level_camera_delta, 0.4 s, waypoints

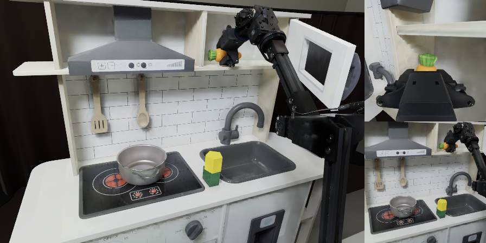R 110 65 633, -28 57 78, -19 -82 53, 35. Camera 355, 2 38 93, 100 -4 0

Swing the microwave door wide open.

R499499499499499500513
